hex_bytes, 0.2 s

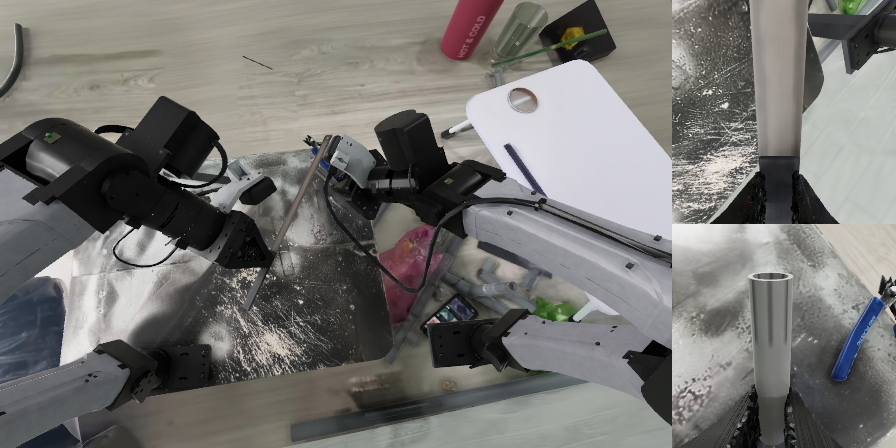R 24 514 219, -63 72 28, 41 1 91, 14. L -91 431 68, 61 75 -28, 69 -67 -29, 15. Camera 609, 3 96 27, 100 -4 0

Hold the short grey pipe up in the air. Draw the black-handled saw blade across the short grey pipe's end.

7FD8067FF7FE7F3808FFF8067FF803800800800FFF
